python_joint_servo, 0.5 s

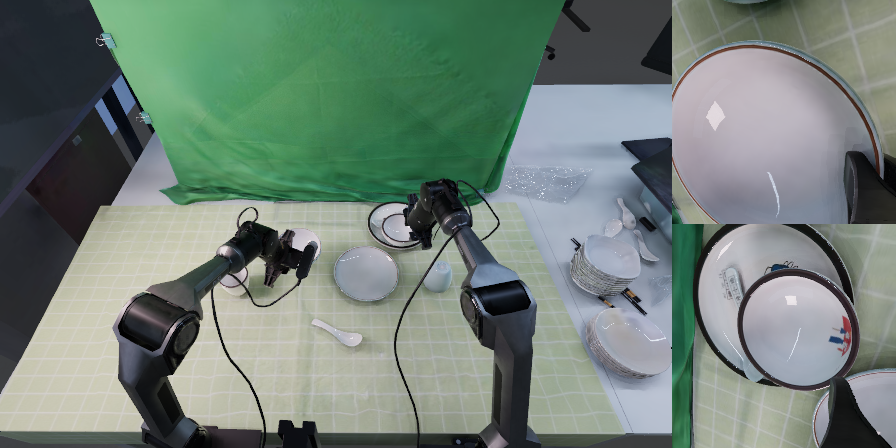R joints 12 124 -113 -4 60 91, 494 -169 133, 30 8 -95, -92 -24 -31, 37. L joints -23 103 -74 2 44 87, 391 151 97, 32 -10 -94, -89 30 -33, 6. Camera -104 -9 875, 63 4 -77, 6 -100 -1
right.servo_j([0.218, 2.161, -1.970, -0.074, 1.055, 1.586])
right.gripper.move(0.037)
left.servo_j([-0.395, 1.790, -1.290, 0.036, 0.772, 1.516])
left.gripper.move(0.006)

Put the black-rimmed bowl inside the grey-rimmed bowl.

right.servo_j([0.220, 2.291, -2.029, -0.080, 1.050, 1.590])
right.gripper.move(0.036)
left.servo_j([-0.580, 1.892, -1.430, 0.102, 0.820, 1.315])
left.gripper.move(0.000)
